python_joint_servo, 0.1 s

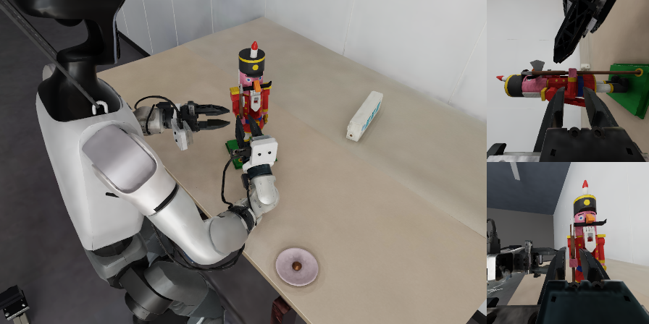R joints -30 -31 43 23 73 -44 59, 285 -25 154, 25 83 49, 96 -28 -2, 21. L joints 7 20 -22 -39 78 -3 -16, 271 33 132, 85 -52 0, 0 0 -100, 27. Camera -66 -547 624, 40 61 -69, 83 -56 0
right.servo_j([-0.520, -0.539, 0.748, 0.407, 1.271, -0.770, 1.033])
right.gripper.move(0.021)
left.servo_j([0.121, 0.356, -0.379, -0.689, 1.361, -0.058, -0.281])
left.gripper.move(0.027)

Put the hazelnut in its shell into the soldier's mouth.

right.servo_j([-0.515, -0.545, 0.738, 0.414, 1.281, -0.775, 1.045])
left.servo_j([0.130, 0.368, -0.372, -0.693, 1.348, -0.064, -0.270])
left.gripper.move(0.029)
